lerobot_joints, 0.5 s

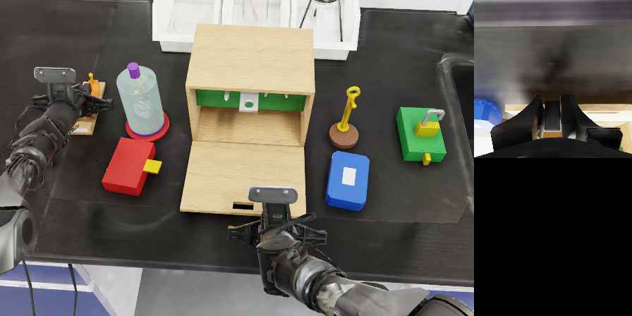R joints 43 119 -67 -68 27 101, 408 -62 32, 67 0 -74, 0 100 0, 15. L joints 7 154 -122 63 -7 -61, 705 373 49, 92 0 -40, 0 100 0, 0. Camera 17 -17 816, 56 4 -82, 7 -100 0
{"right_j1.pos": 43.0, "right_j2.pos": 118.5, "right_j3.pos": -66.5, "right_j4.pos": -67.6, "right_j5.pos": 27.3, "right_j6.pos": 101.1, "right_grip.pos": 17, "left_j1.pos": 7.3, "left_j2.pos": 154.2, "left_j3.pos": -122.3, "left_j4.pos": 62.9, "left_j5.pos": -7.3, "left_j6.pos": -60.5, "left_grip.pos": 0}

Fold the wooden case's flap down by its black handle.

{"right_j1.pos": 42.7, "right_j2.pos": 121.1, "right_j3.pos": -66.6, "right_j4.pos": -67.1, "right_j5.pos": 26.5, "right_j6.pos": 101.6, "right_grip.pos": 13, "left_j1.pos": 7.3, "left_j2.pos": 154.2, "left_j3.pos": -122.3, "left_j4.pos": 62.9, "left_j5.pos": -7.3, "left_j6.pos": -60.5, "left_grip.pos": 0}
